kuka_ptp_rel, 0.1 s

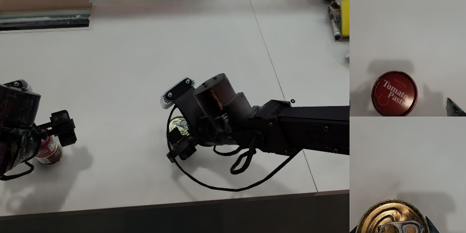R joints 43 91 48 -5 -1 1, 297 -24 57, 46 47 -75, 67 -74 -5, 52. L joints -23 59 38 -34 -23 -32, 274 259 102, 61 15 -78, 28 -96 4, 87. Camera -42 9 609, 56 -3 -83, -6 -100 0

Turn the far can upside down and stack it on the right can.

R: PTP_REL {A1 -0.65, A2 0.37, A3 -0.21, A4 3.30, A5 -2.48, A6 2.16}
R: GRIP(39.9)
L: PTP_REL {A1 2.49, A2 1.25, A3 2.90, A4 -1.94, A5 4.24, A6 -1.10}
L: GRIP(87.8)
